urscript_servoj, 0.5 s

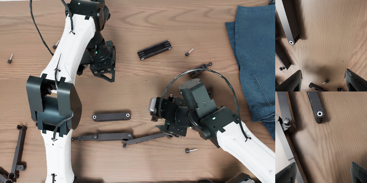R joints 29 75 39 -23 -26 -41, 232 -40 105, 21 60 -77, 97 -25 7, 62. L joints -14 131 123 -94 18 -104, 372 112 136, -27 -25 -93, 96 1 -29, 52. Camera 30 19 907, 34 1 -94, -2 -100 -2
servoj([0.5140, 1.3031, 0.6894, -0.4057, -0.4464, -0.7133]) # right
rq_move(82) # right
servoj([-0.2514, 2.2928, 2.1382, -1.6432, 0.3055, -1.8106]) # left
rq_move(109) # left

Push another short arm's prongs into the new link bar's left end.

servoj([0.3124, 1.1858, 0.6691, -0.6721, -0.3286, -0.8497]) # right
